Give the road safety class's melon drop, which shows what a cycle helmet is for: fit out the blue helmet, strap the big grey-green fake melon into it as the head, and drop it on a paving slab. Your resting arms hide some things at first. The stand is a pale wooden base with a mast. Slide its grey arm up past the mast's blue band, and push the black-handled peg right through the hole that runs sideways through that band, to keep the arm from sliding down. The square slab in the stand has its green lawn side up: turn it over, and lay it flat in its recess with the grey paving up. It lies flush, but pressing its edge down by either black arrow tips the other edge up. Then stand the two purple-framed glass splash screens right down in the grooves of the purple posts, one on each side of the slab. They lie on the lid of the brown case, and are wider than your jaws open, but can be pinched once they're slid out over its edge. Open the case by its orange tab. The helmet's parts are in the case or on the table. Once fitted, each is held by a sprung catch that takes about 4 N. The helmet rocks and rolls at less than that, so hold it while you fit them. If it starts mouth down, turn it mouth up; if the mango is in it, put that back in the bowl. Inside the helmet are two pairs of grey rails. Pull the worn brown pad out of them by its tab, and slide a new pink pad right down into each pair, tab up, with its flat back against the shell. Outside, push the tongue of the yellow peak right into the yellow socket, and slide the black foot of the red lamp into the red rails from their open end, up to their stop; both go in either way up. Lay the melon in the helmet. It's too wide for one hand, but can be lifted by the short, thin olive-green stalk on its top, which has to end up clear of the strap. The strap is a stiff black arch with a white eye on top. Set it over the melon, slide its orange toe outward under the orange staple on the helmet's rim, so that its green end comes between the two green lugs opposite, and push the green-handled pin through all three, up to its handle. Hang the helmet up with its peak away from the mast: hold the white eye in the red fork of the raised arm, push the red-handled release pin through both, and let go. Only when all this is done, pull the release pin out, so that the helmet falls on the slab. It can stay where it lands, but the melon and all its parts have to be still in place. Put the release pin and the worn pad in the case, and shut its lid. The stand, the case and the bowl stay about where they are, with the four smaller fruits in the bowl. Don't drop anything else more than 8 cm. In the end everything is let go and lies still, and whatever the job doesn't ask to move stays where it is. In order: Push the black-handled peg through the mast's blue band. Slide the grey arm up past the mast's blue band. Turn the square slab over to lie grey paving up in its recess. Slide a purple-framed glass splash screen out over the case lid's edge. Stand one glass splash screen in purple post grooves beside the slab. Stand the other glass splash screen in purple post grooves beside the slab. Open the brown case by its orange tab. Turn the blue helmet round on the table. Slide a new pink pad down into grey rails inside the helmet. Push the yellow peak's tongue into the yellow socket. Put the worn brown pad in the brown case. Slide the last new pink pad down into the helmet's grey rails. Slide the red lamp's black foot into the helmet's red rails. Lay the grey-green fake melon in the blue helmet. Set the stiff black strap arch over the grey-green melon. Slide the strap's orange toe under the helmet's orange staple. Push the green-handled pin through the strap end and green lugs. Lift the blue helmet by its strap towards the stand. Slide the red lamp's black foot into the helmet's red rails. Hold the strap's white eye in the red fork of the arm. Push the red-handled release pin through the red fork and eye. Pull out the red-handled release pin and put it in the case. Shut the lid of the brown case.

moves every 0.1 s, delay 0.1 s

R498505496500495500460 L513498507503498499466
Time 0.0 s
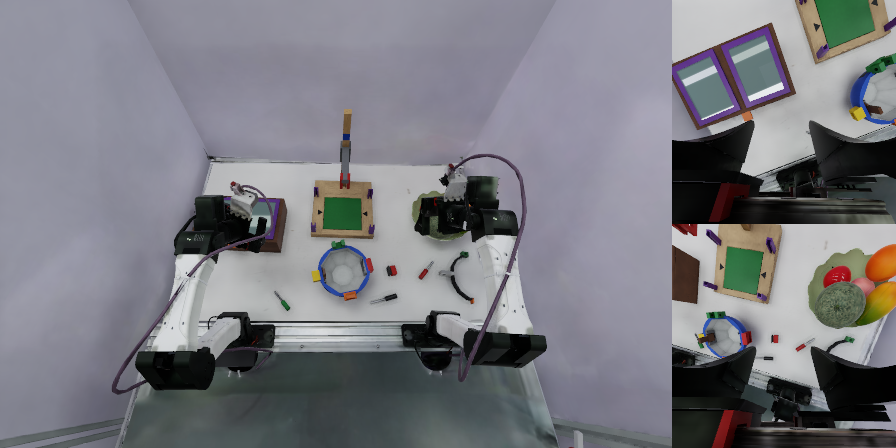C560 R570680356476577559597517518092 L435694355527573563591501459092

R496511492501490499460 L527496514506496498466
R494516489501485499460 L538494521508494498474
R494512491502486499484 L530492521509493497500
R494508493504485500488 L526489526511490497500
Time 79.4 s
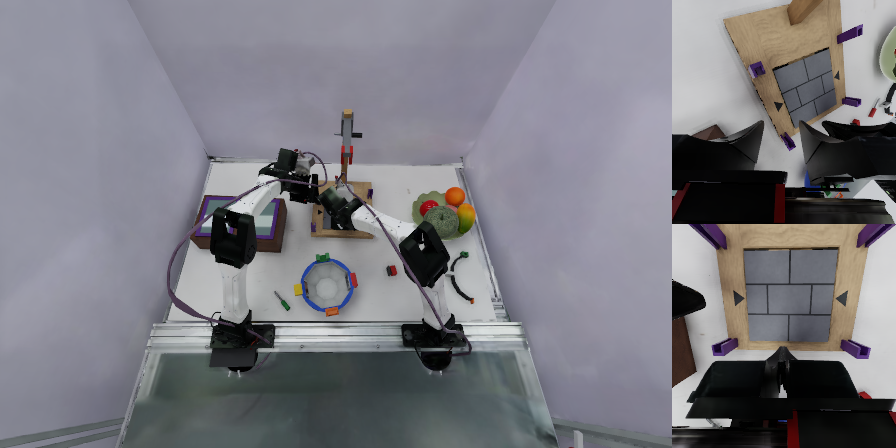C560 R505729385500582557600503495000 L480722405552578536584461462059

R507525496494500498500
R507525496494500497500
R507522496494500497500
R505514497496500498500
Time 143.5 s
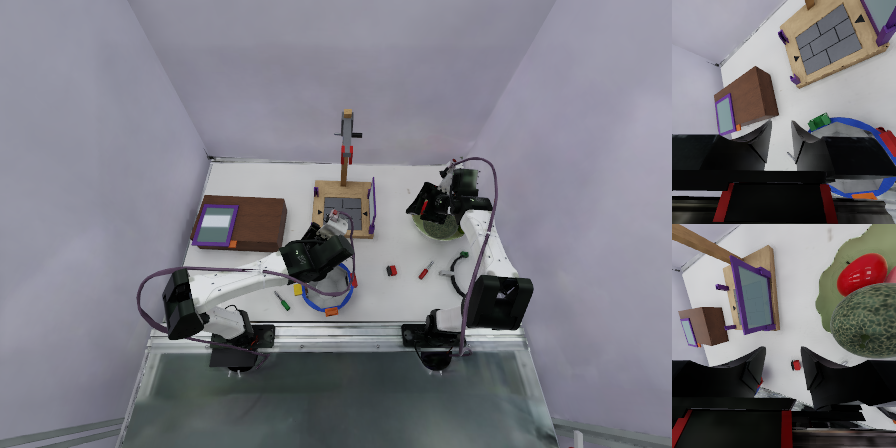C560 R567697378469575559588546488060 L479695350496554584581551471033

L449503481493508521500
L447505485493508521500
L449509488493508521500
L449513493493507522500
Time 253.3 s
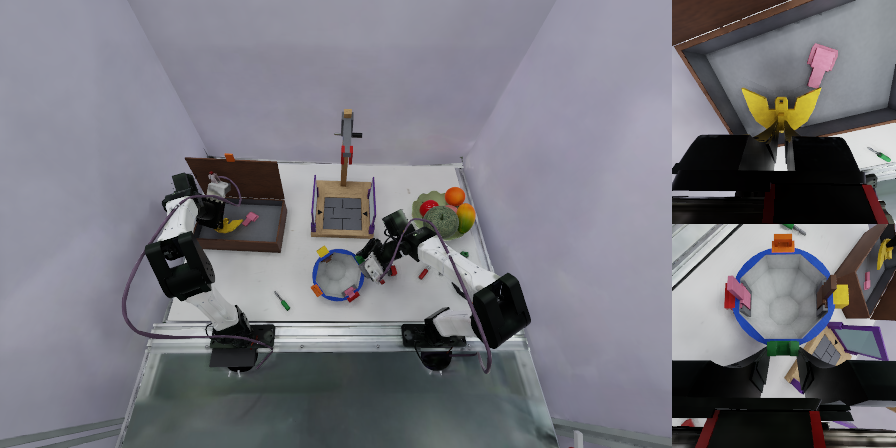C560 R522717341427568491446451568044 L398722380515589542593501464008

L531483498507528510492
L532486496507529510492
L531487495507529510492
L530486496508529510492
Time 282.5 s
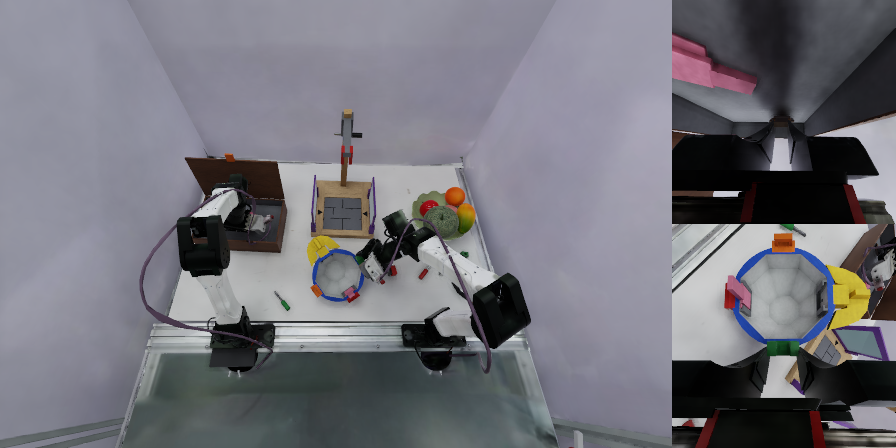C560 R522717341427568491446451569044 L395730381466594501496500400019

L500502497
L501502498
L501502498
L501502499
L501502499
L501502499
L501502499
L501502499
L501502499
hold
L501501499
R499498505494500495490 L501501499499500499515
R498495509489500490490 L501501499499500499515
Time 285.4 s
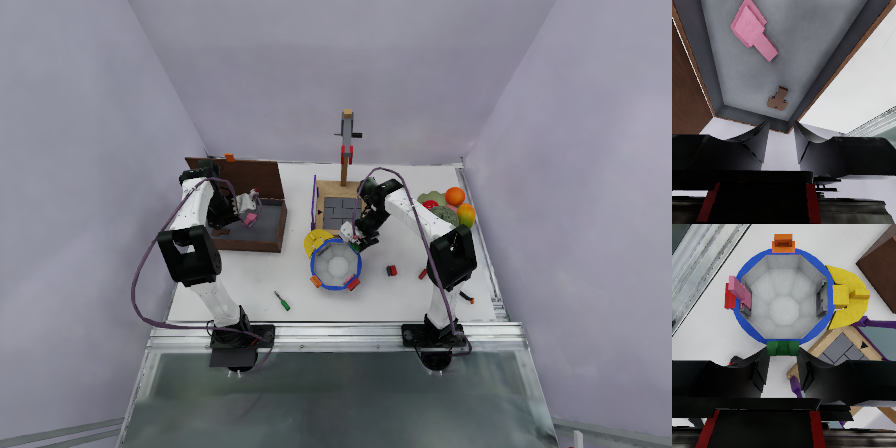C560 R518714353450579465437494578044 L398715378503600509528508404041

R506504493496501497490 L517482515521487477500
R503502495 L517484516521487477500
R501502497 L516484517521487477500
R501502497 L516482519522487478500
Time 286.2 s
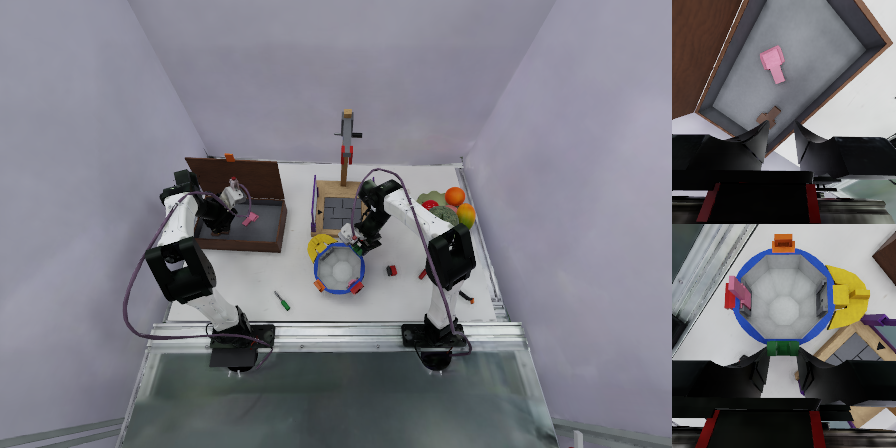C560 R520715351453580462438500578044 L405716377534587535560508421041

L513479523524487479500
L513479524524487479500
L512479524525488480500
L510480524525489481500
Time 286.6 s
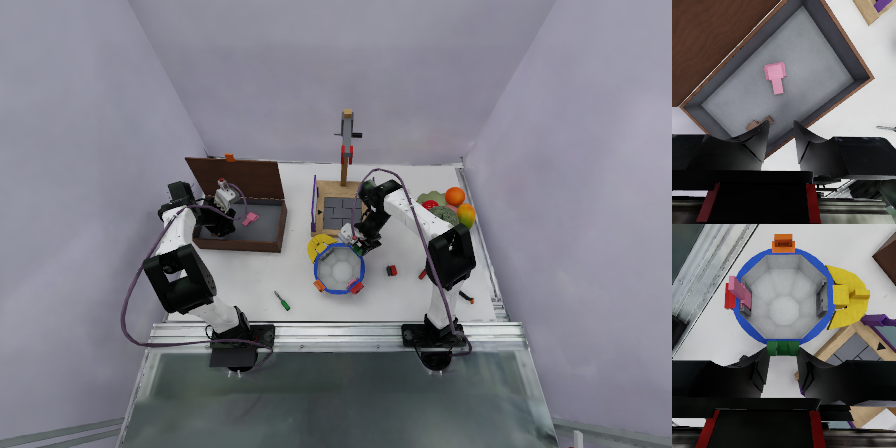C560 R520715350453579462438501578044 L408718377543575550574502433041

L508482525525489482500
L505485525522493488500
L503487524519497493500
L500486523518500497500
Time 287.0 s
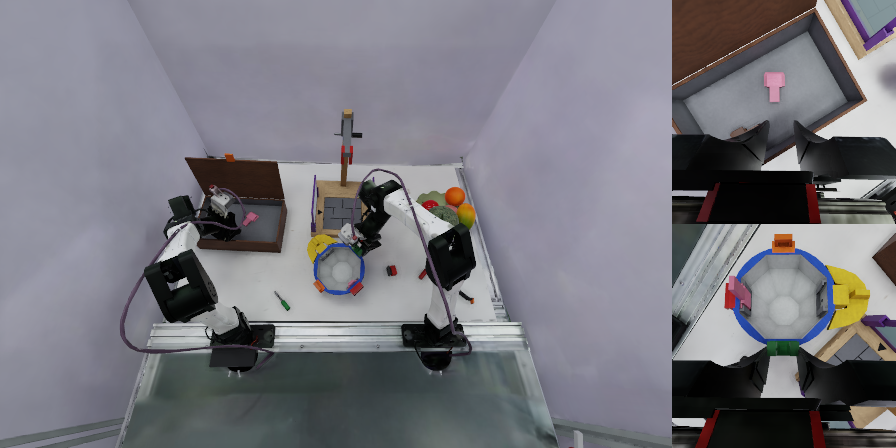C560 R520715350452579461438501578044 L411722378547562563583494444041

L499488521516501499500
L500491517514501500500
L500492516512502500500
L500493515511502501500
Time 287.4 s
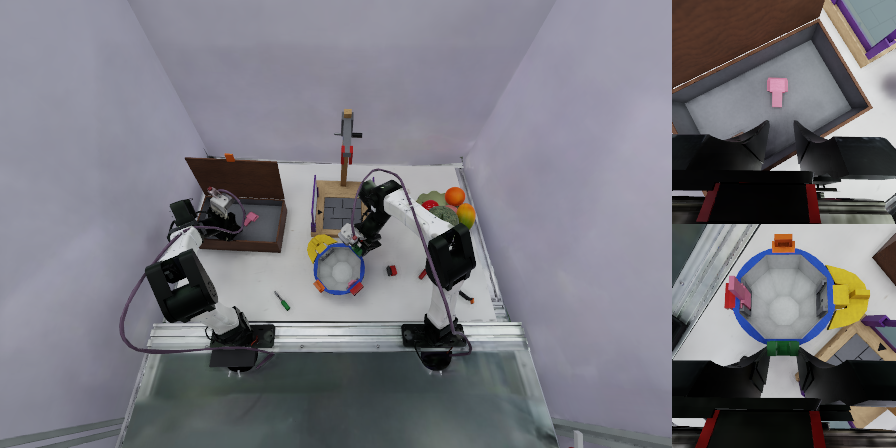C560 R520715350452579461438501578044 L412724380547557567584495446041

L500494514510502501500
L500496513510502500500
L500494512509502500500
L500491513509503501500
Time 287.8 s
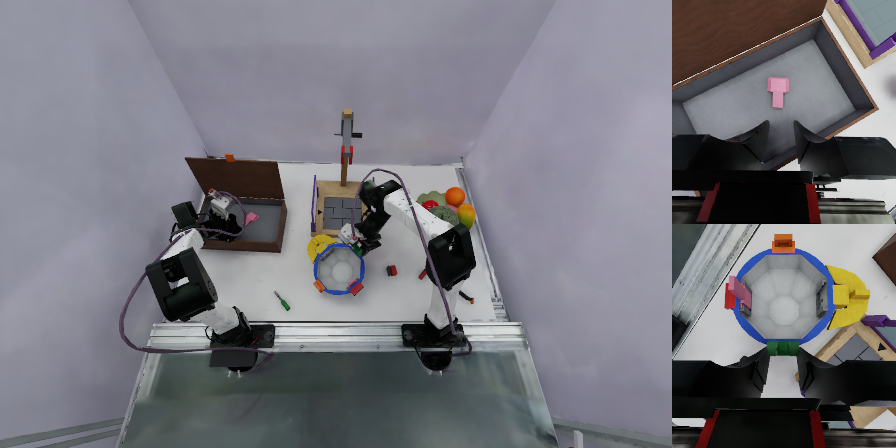C560 R520715350452579461438501578044 L412726380547556568584496446041

L500487513510503501500
L500486512510503501500
L500486512509503501500
L500487511509503501500
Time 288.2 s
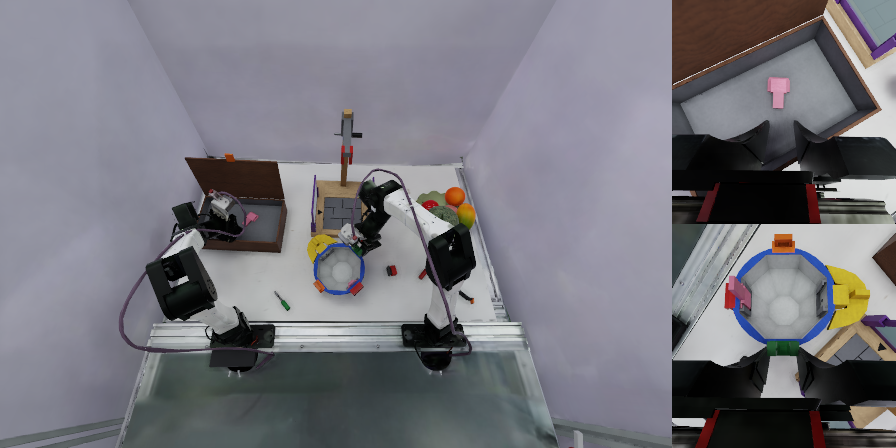C560 R520715350452579461438501578044 L412726381547555569584496446041

L500488510508502501500
L499490508506501501500
L499493505504501501500
L500496502
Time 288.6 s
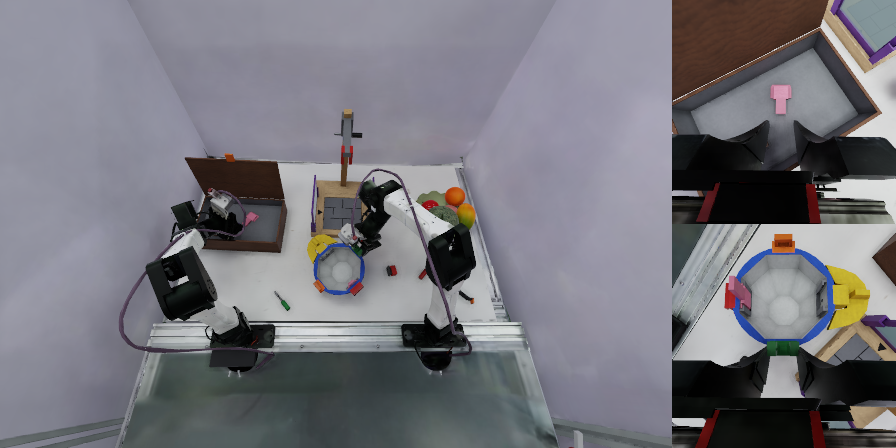C560 R520715350452579461438501578044 L412724383548551571583499444041

L500498501
hold
hold
hold
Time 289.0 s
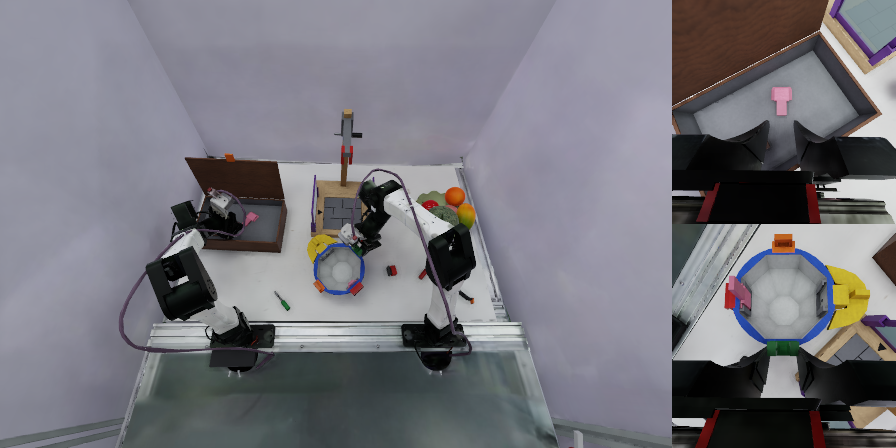C560 R520715350452579461438501578044 L412724384548550572583500444041

L503507505
L505513509
L507518512
L506519509
L507519507
L505516507
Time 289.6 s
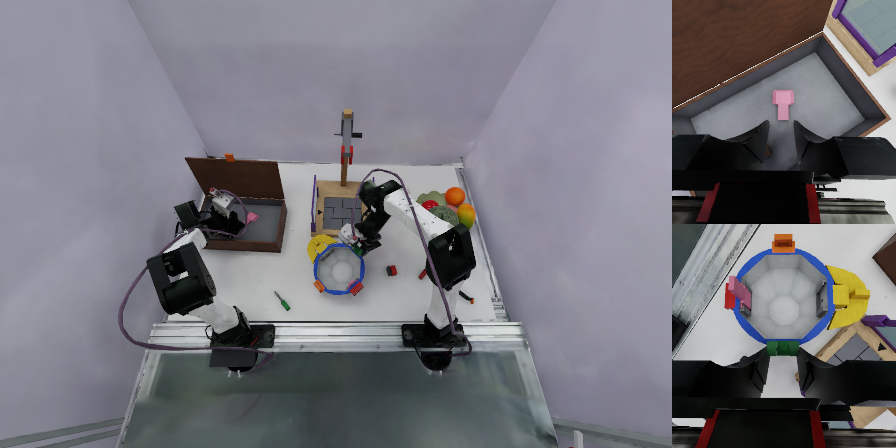C560 R520715350452579461438501578044 L413726386549549572582500443041

L504516508498498502500
L504518507498498502500
L503518506497498502500
L503518505497498502500
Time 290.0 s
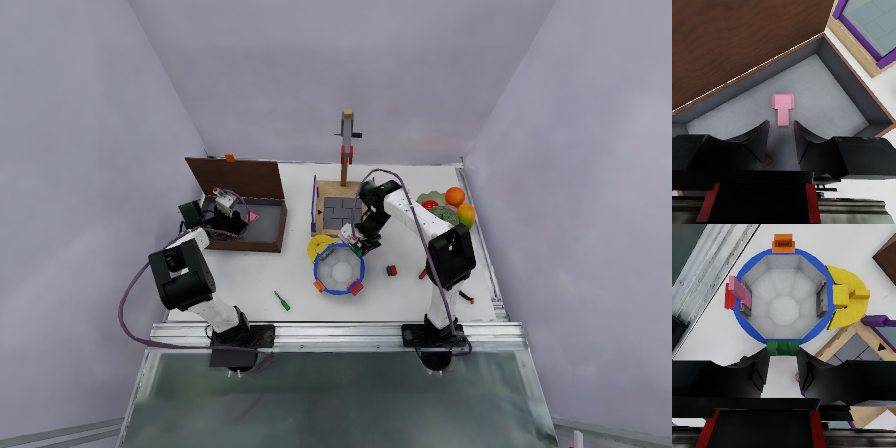C560 R520715350452579461438501578044 L414728388550548572582501443041

L503517505497498502500
L503515504498498502500
L502513503498498502500
L501511501498498502500
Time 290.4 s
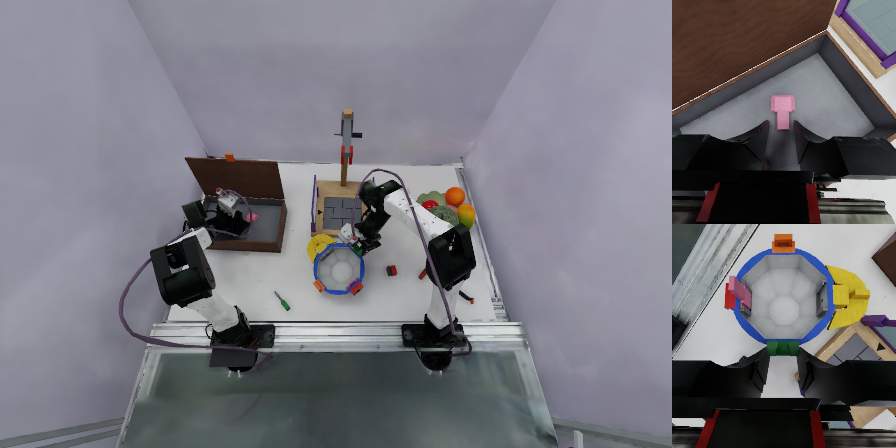C560 R520715350452579462438500578044 L415730389550548572582501443041

L500511501497498502500
L501511500497498502500
L501511499496498501500
L501510499497498501500
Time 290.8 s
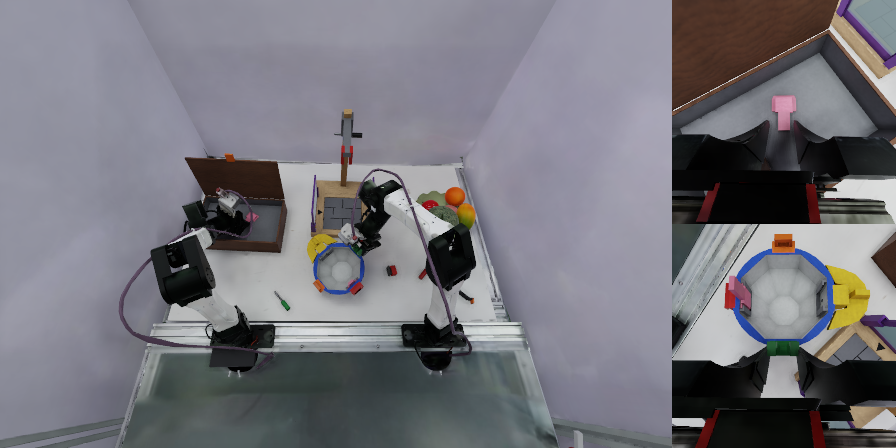C560 R520715350452579462438500578044 L415732390549549572583501444041

L500506499
L499503499
hold
hold
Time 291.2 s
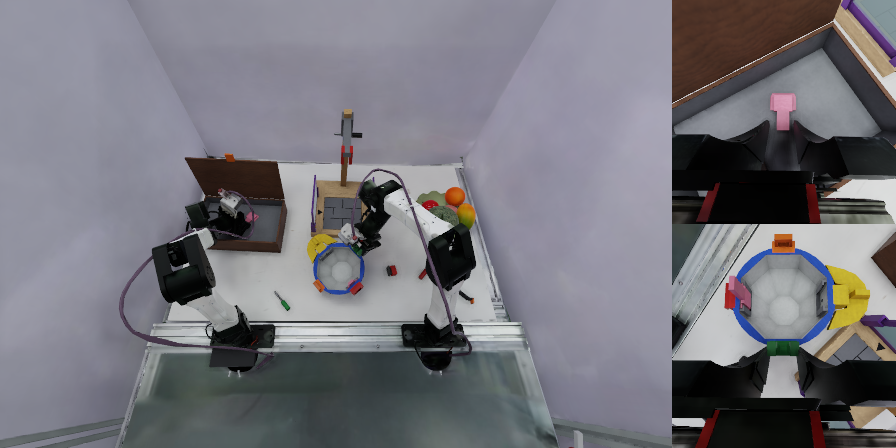C560 R520715350452579462438500578044 L415733390547551572583501445041

hold
L500501500500500500460
L500501500500500500460
L501501499499500500470
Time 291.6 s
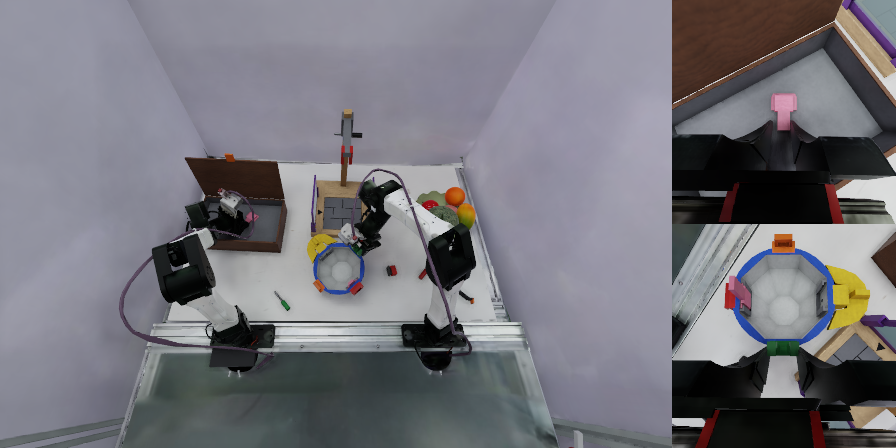C560 R520715350452579462438500578044 L415733390547551572583501445025

L501501499499501500481
L501500499499501500481
L501501499499501500481
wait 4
L502479497
L504457494500502502490
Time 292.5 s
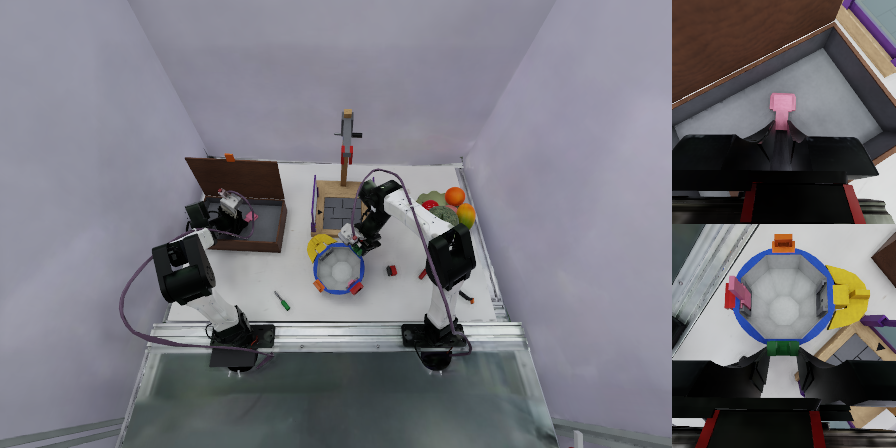C560 R520715350452579462438500578044 L415733390547551572583501445019

L513449481501506508490
L520442472504510515490
L524450466506513519490
L524463463504513519490
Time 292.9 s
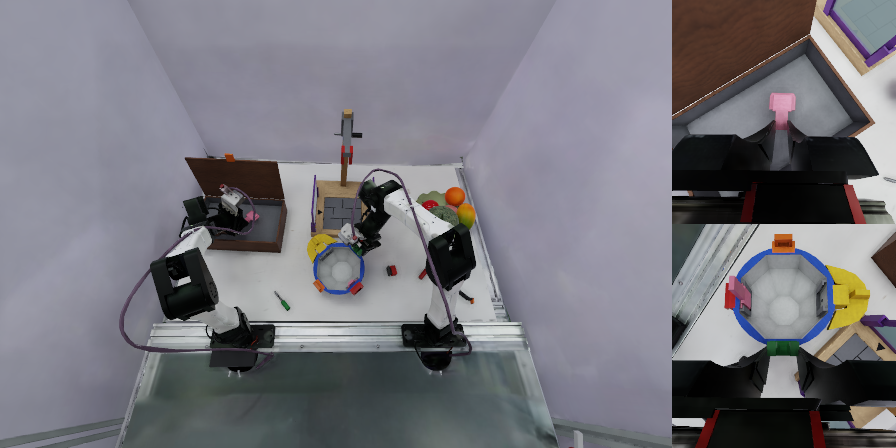C560 R520715350452579462438500578044 L420722384548555568580505440019

L518476467502511517490
L516482466501510517490
L517482465502510518490
L516482467503509517490
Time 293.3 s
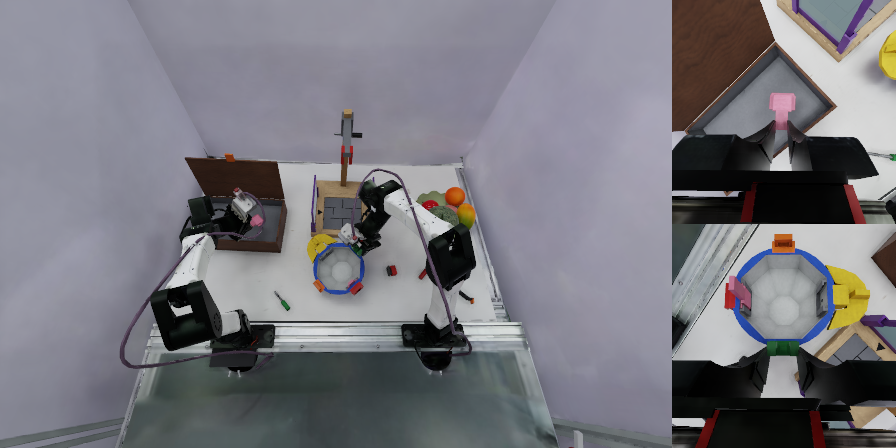C560 R520715350452579462438500578044 L427713374548561563569518430019

L518482466503510519490
L519485466502511520490
L514492472501509517490
L515491474502509518490
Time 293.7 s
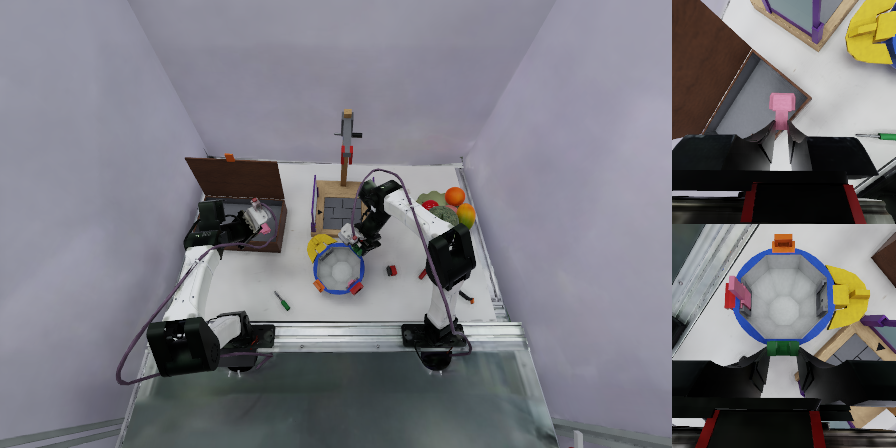C560 R520715350452579462438500578044 L436707362546569557552531421019

L515489475503509520490
L521488475505512522490
L523486476506513523490
L519485481507511524490
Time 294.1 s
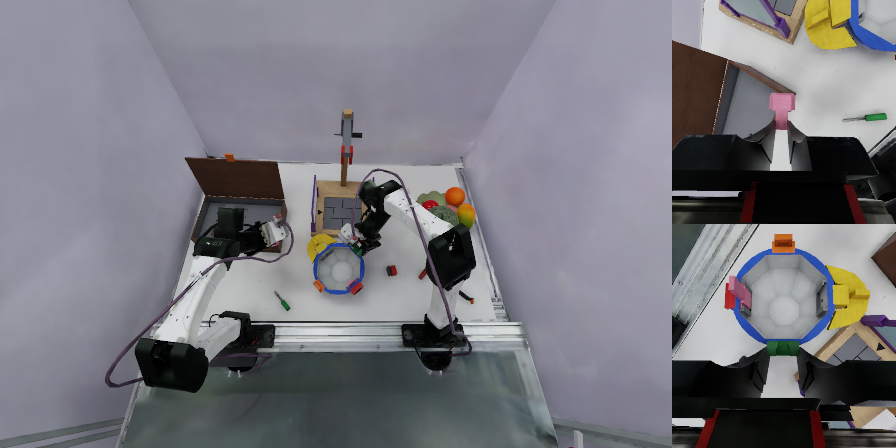C560 R520715350452579462438500578044 L443707354542576550535537414019

L518486485507510524490
L518486489508509524490
L518487491509508523490
L519489494508507522490
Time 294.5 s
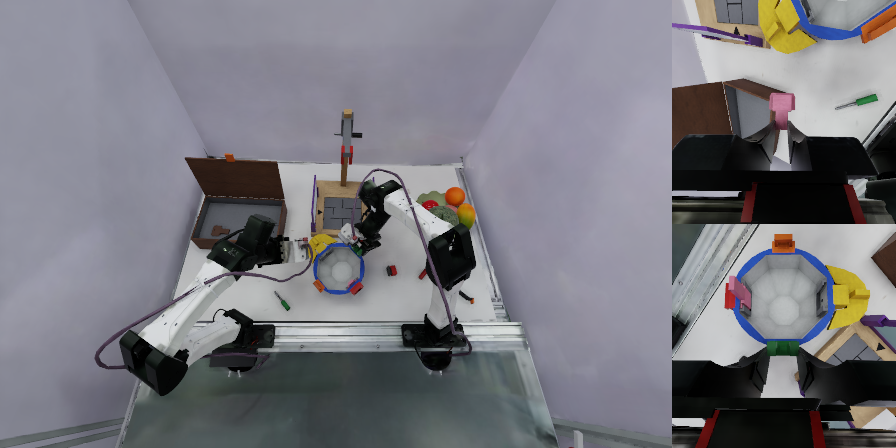C560 R520715350452579462438500578044 L453705346532584544506545411019

L520489496509506521490
L520488499509506520490
L522487500509507519490
L522487502509507519490
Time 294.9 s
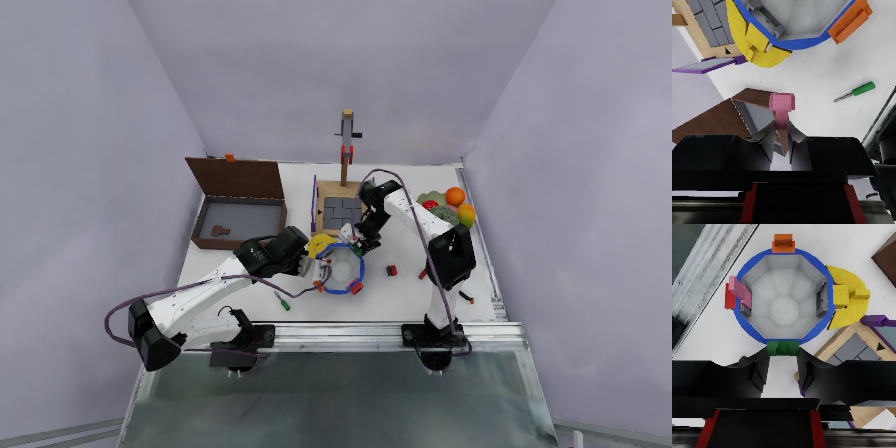C560 R520715350452579462438500578044 L462705341519589542479545413019

L524487504509508519490
L525488507509509519490
L525488509508509519490
L525488513508511519490
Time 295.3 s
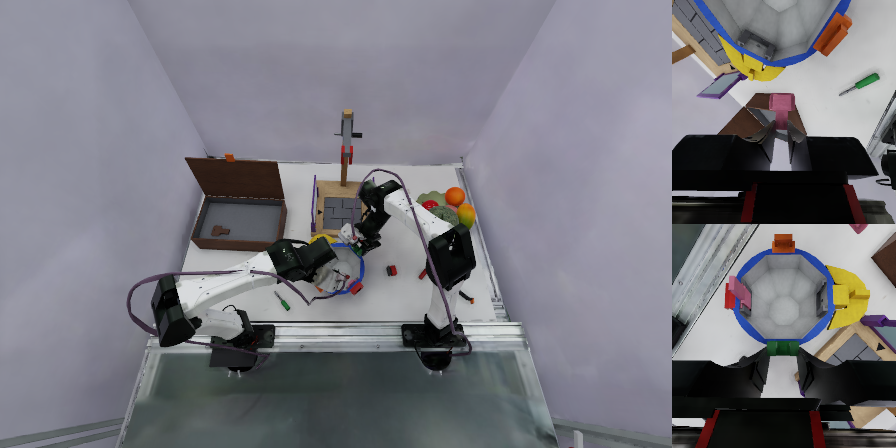C560 R520715350452579462438500578044 L471705340506590543457541420019

L526487515508512520490
L526488517508514520490
L525488517507514520490
L516488514507511515490
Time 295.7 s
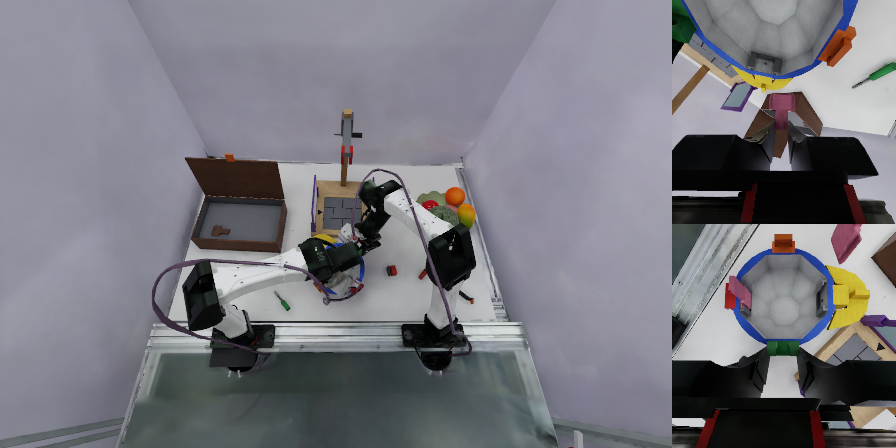C560 R520715350452579462438500578044 L481705342493589545439532428019

L513488513506509513490
L510489512506508511490
L511489512506507509490
L509494511505505507490
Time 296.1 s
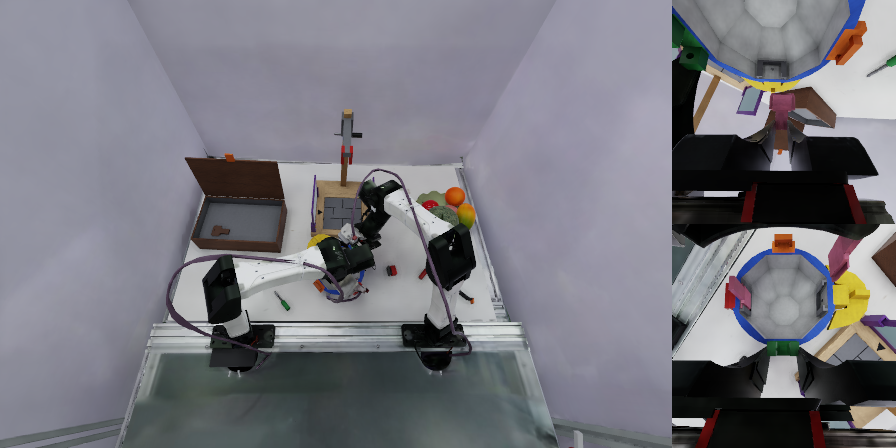C560 R520715350452579462438500578044 L486704345487587548428525435019

L505496509505504504490
L503496509505502502490
L503497508505501501490
L502500508505501500490
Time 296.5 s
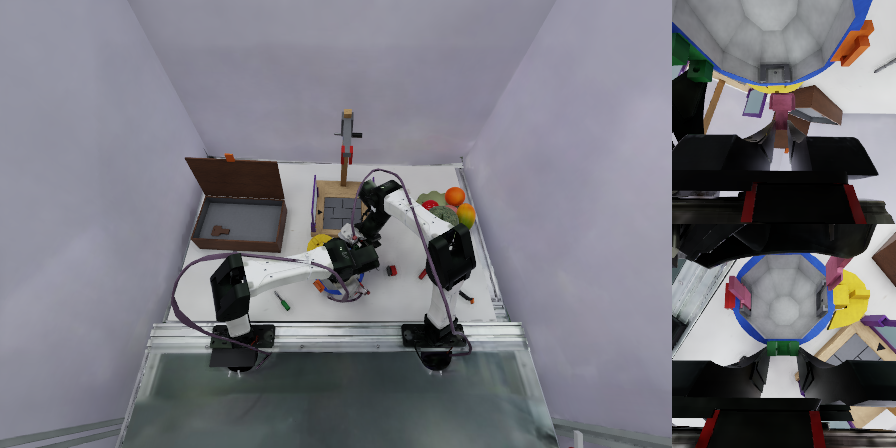C560 R520715350452579462438500578044 L488705346484586549425521438019

L503503508505500500490
L503501508505500499490
L501500507505500500490
L500499507504500500490
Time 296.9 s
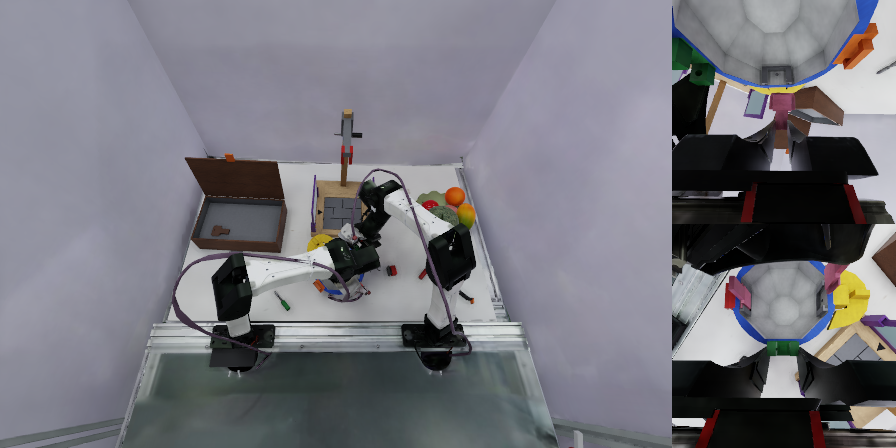C560 R520715350452579462438500578044 L489706346484586549424521438019

L499499506504500500490
L499499506504500500490
L499499506504500500490
L499498506504500500490
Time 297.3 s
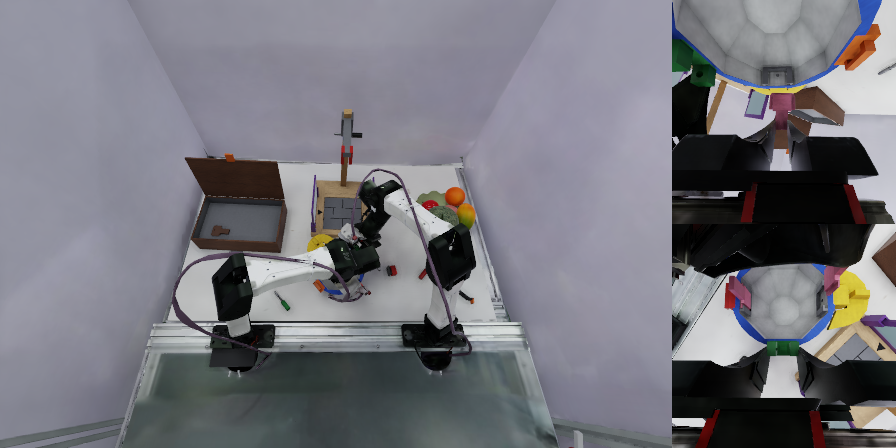C560 R520715350452579462438500578044 L489707347485585550424522439019

L499497505503500500490
L499497503
L499498502
hold
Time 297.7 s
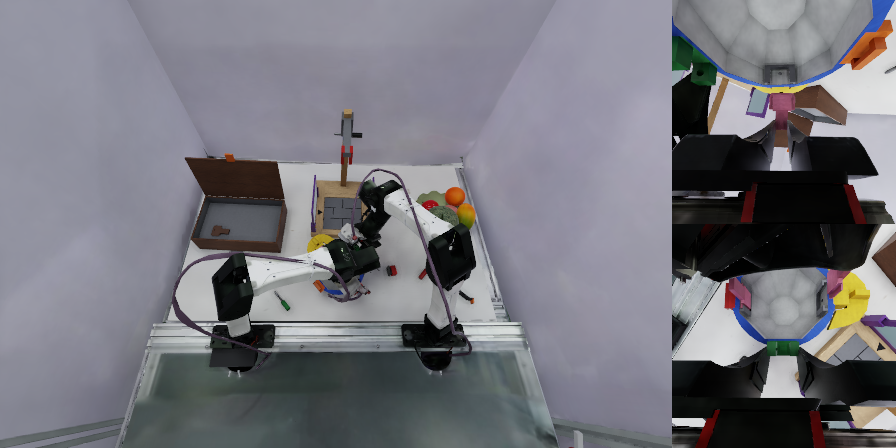C560 R520715350452579462438500578044 L489706348485584552423523440019

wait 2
L500503500
L501505501500499499490
L502507501
L503508502501499499490
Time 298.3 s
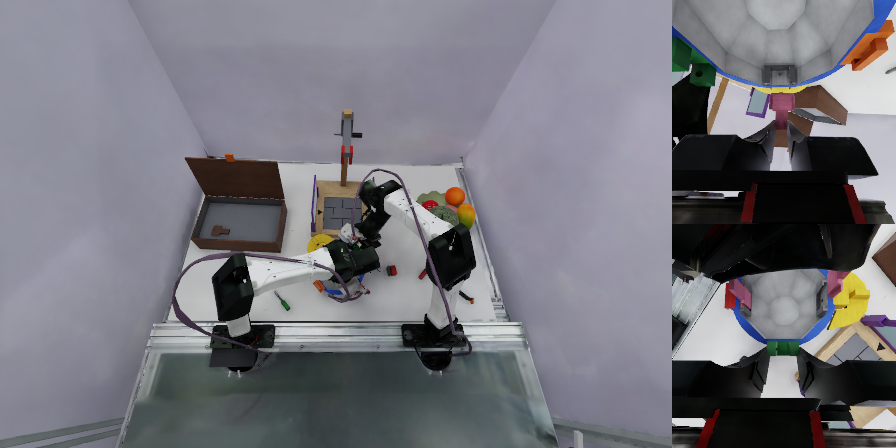C560 R520715350452579462438500578044 L489707348484584553423523440019

L504509502
L504511502
L504509502
L503508501
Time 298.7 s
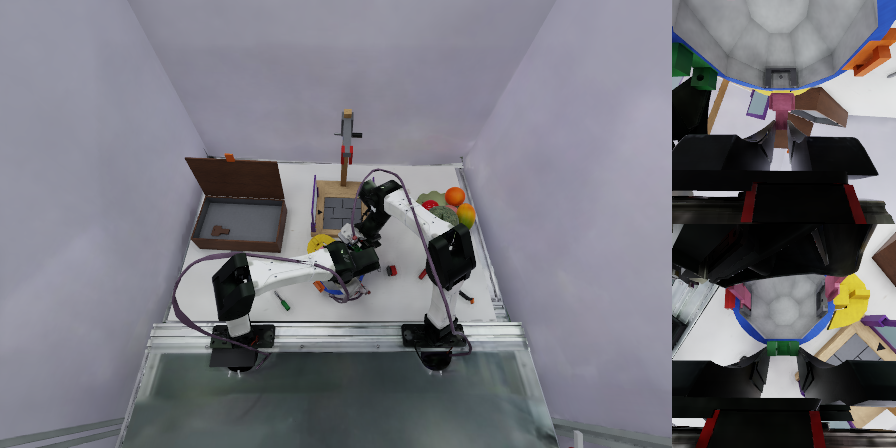C560 R520715350452579462438500578044 L490708348485583553424525440019

L502506501
L501504501
L501504500
L501504500
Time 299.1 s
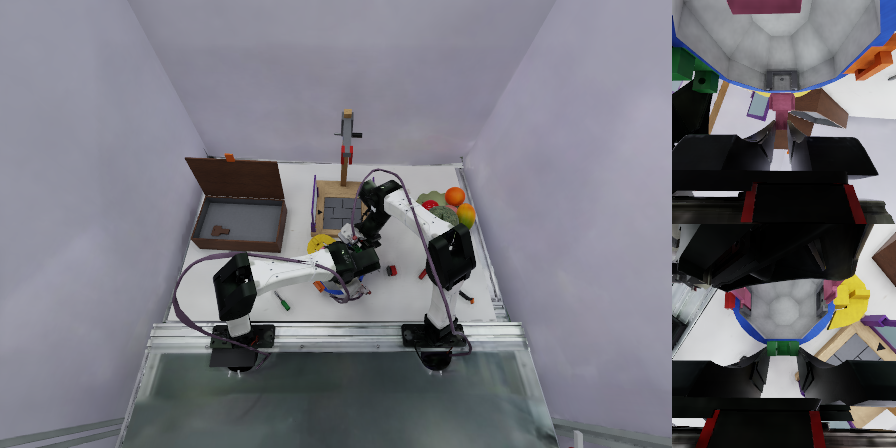C560 R520715350452579462438500578044 L490709348486583553424525440019

L501504500
L501502500
L500501500
hold
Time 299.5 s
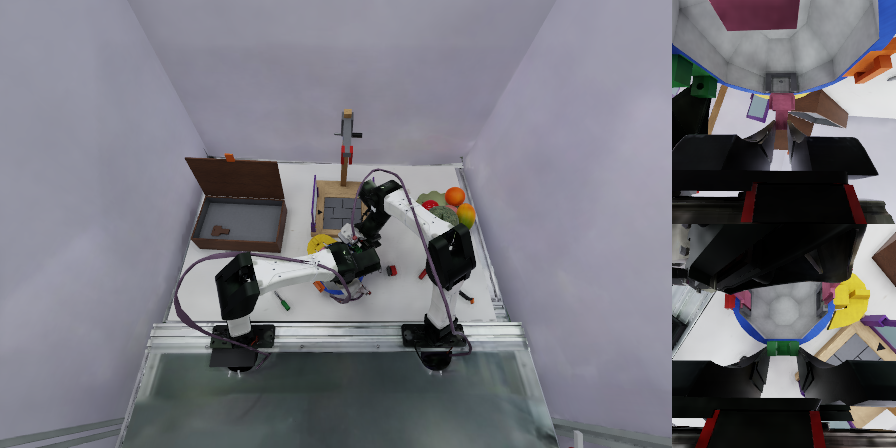C560 R520715350452579462438500578044 L491710348485583553423524440019

hold
L501500501501500499490
L501501501
L501503502
L500504502
L500504502501500500490
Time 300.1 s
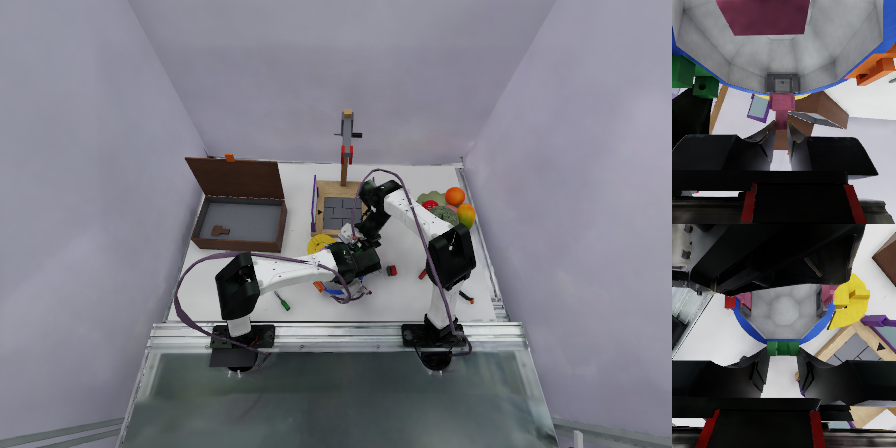C560 R520715350452579462438500578044 L491710349485583554424525440019

L500505502
L500506501
L500506501500500501490
L500506501
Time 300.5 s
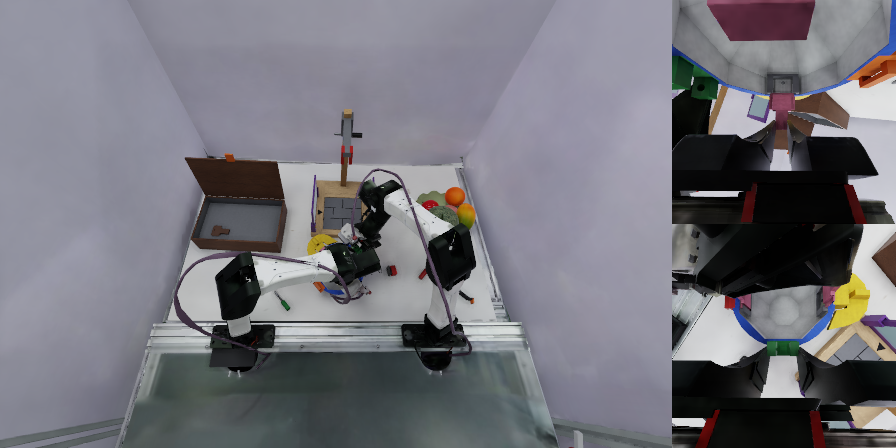C560 R520715350452579462438500578044 L491711349485582555424526441019

L500505500
L500503500
L500502500
hold
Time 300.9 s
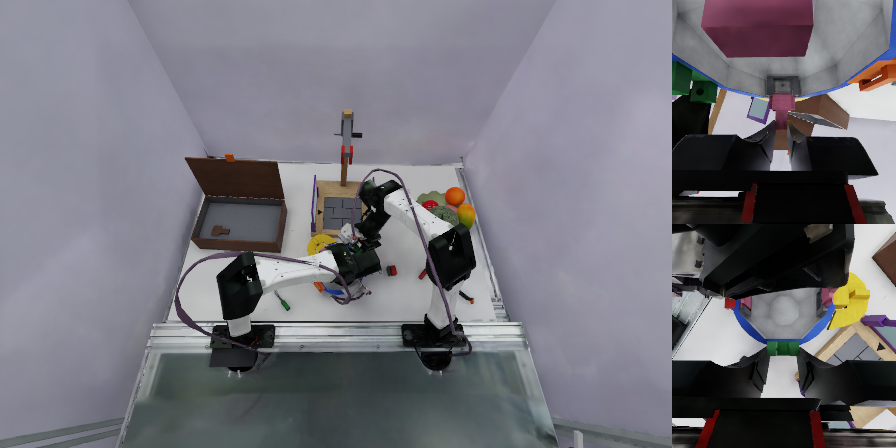C560 R520715350452579462438500578044 L491712349485582555424525441019

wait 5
L500504501
L501507501
L502510502
L503510503499499499490
L503510502
L503509501498500498490
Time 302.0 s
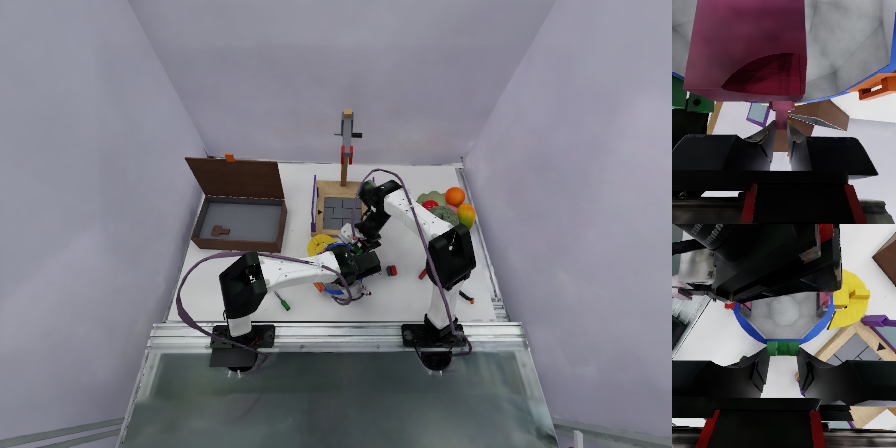C560 R520715350452579462438500578044 L491715350484582555424525440019

L503509499497500498490
L503511498496500498490
L504512498496500498490
L505514497495500498490
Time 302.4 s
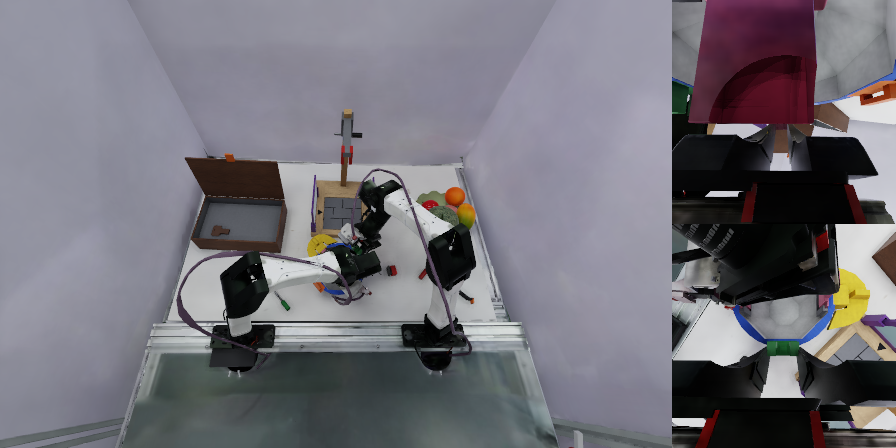C560 R520715350452579462438501578044 L492716350484582555424525440019

L505515497494500498490
L505515496494500498490
L505512495494501498490
L504510495495501498490
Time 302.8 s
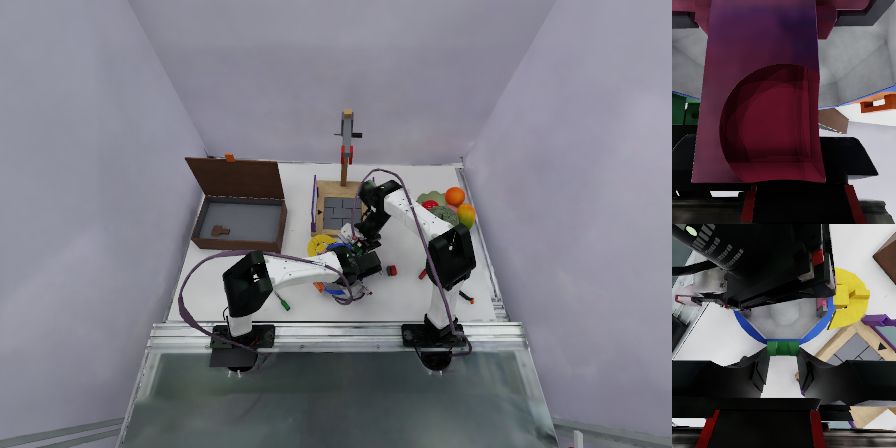C560 R520715350452579462438501579044 L492718350484582554424525440019

L503507497496500498490
L502505498498500499490
L501502500499500499490
L501500501500500499490
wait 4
L501503499498500499490
L502506498497501498490
L502508496496501498490
L503511495494501498490
R499500500 L504514494493501497490
L504516492492502497490
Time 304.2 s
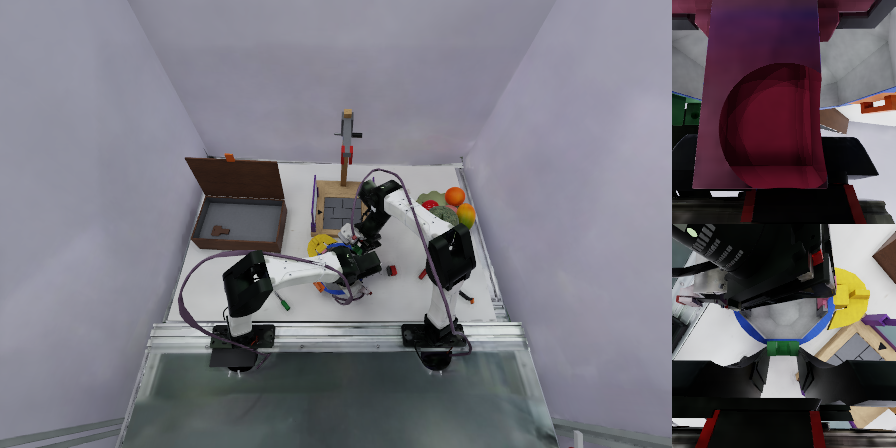C560 R520715350452579462439501579044 L492718350484582555424525440019

R499500499 L504519491490502497490
L505521490489502496490
L505521490489502497490
L505521490489502497490
L504517492491501497490
